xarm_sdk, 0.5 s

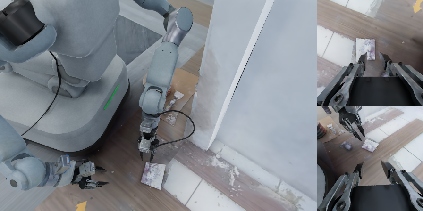R 171 -353 175, 54 39 -74, 58 -81 0, 50. L 288 -206 104, 4 -44 -90, -100 -9 -1, 36. Camera 459 -566 1058, -18 56 -81, 95 31 0
right.set_servo_cartesian([171.5, -352.7, 175.3, -179.8, -42.0, 35.4])
right.set_gripper_position(422)
left.set_servo_cartesian([287.8, -206.1, 104.0, -179.6, -26.0, -85.1])
left.set_gripper_position(299)

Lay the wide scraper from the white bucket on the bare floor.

right.set_servo_cartesian([171.6, -352.5, 175.2, -179.8, -42.0, 35.4])
right.set_gripper_position(426)
left.set_servo_cartesian([285.6, -204.7, 115.0, -179.6, -26.1, -85.4])
left.set_gripper_position(304)
